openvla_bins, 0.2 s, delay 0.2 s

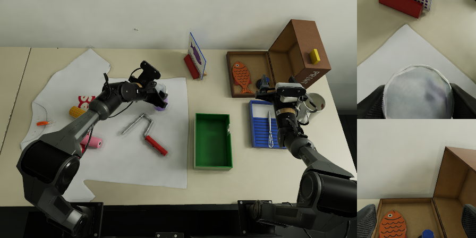R 342 -136 784, 6 -86 51, 100 5 -3, 89. L -75 -102 831, 43 -13 89, 74 61 -27, 63. Camera 874, 3 -39 -92

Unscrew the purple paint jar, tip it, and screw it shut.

115 132 129 128 126 119 230 124 129 125 130 134 135 121
